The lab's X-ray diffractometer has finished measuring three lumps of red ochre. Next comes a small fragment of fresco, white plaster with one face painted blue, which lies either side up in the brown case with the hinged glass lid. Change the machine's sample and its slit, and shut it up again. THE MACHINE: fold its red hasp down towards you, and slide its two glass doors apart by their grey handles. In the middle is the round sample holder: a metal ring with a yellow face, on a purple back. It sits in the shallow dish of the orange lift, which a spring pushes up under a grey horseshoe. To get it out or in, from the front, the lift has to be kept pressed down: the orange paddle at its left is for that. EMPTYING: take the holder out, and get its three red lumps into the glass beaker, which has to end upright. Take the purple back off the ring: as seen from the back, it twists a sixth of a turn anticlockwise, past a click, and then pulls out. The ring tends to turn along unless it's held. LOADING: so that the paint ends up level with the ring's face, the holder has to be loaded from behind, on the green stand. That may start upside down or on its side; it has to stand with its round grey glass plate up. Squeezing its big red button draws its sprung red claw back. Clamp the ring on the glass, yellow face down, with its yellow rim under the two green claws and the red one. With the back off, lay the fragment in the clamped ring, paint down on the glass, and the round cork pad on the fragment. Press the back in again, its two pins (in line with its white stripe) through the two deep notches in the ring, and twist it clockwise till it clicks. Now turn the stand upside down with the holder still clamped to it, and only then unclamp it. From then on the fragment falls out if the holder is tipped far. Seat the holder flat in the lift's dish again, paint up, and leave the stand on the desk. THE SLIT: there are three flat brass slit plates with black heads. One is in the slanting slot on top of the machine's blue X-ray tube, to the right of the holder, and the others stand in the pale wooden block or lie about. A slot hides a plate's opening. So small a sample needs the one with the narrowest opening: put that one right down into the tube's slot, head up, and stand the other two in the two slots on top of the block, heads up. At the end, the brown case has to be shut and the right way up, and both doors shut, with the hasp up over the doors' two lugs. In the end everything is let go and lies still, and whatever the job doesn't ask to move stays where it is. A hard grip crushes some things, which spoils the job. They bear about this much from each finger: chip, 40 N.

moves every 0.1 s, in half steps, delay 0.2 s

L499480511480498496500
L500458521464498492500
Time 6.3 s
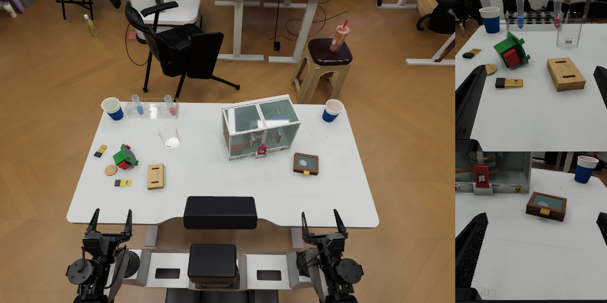C559 R575690309493496600599489507094 L413689309501492600600503499095

L499444538454496487500
L498446547453496486500
L492458560453494486500
L491462572454494484500
L478476581454488481494
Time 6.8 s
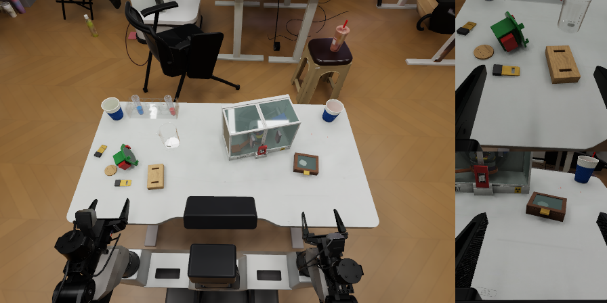C559 R575690309493496600599489507094 L413681316500524597600494501095

L482484588453490480494
L476500593453488480495
L472510599455490479500
L467528598455488476500
L462538600455486476500
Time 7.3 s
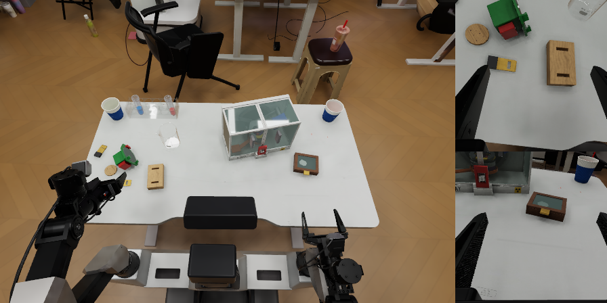C559 R575690309493496600599489507094 L409678335500560580597481514089

L457554596455484476500
L454566596455484476500
L452584588456484474500
L452596582456482474500
L468562549473488484500
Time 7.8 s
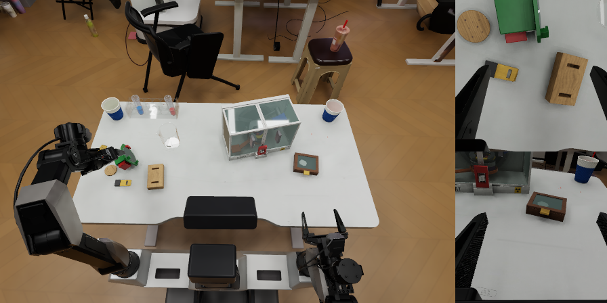C559 R575690309493496600599489507094 L400690356508586551589471535088

L486524523492496494500
L498494504
L498490504
L498496504
L498498504
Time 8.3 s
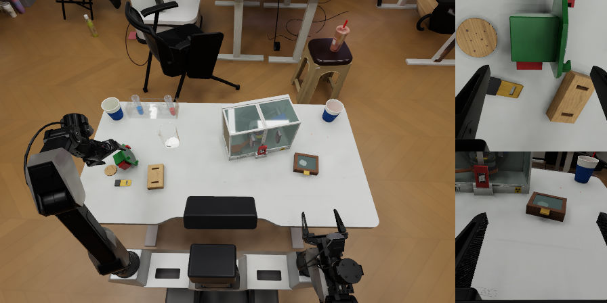C559 R575690309493496600599489507094 L395701364513592537583469546088

L498498504
hold
hold
hold
hold
L502526506
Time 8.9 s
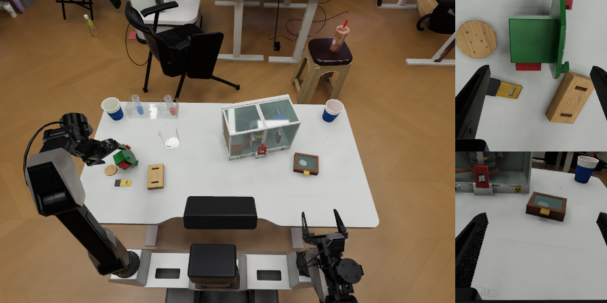C559 R575690309493496600599489507094 L395700364513592538583469546088

L506550513
L511564512496500501500
L512562514
L512554516
L509552516
L507536508497500500460
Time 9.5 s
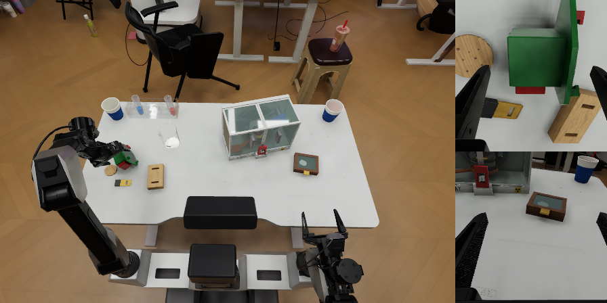C559 R575690309493496600599489507094 L396710368513591539583469546088

L504518499497500500460
L503506497500500500469
L502502499500500500487
L502502499498500501487
L502502499498500501487
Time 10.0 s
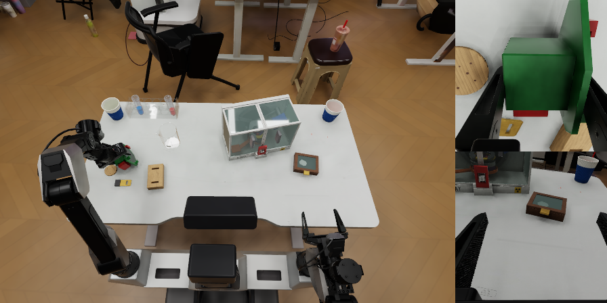C559 R575690309493496600599489507094 L397715370513592538583469546058

hold
hold
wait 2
R471468512494480500500 L502468499
R442434527492460499500 L504436499500500497490
R422418542487450498500 L543428491510504484490
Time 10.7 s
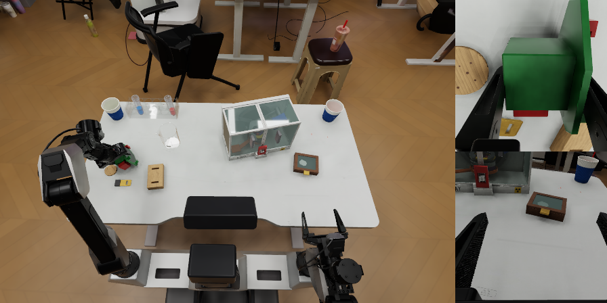C559 R574689309491497600599489509094 L397715369513592537583470547058

R415426548487448498500 L577434488520508472490
R413438555485454498500 L609454463518512460490
R401446557486450496500 L618472447513514451490
R376460553486442496500 L620474437511516445490
R386472561487454498500 L616474435509518444490
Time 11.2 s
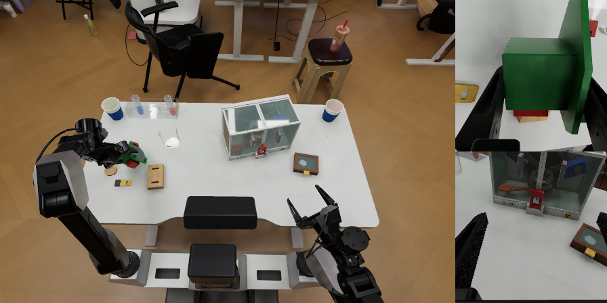C559 R555673319452506588587490548094 L413703364535584542576448540058

R376490550486454496500 L616470435509522447490
R375500546486454496500 L616466435509526447490
R372512536487456498500 L615460431509534450490
R372522533489458496500 L611456429513540454490
R370538518489458496500 L604454422514546458490
